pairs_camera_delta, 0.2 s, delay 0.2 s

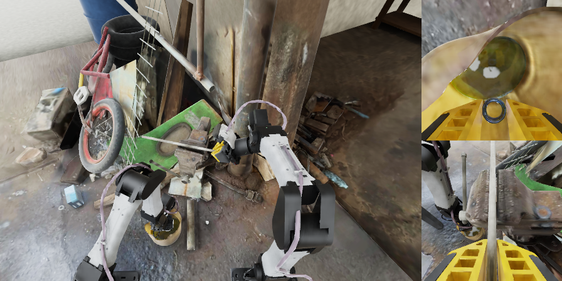R 16 41 735, -83 20 52, 22 -74 63, 8. L -220 410 1016, 0 52 85, 100 -6 4, 23. Camera 1204, 1 -63 -77

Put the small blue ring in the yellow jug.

R: rotation rx=+0.0 ry=-0.1 rz=+0.0 grip=-8 | L: position x=-2 y=+15 z=+15 rotation rx=-0.4 ry=-0.1 rz=+0.4 grip=-23
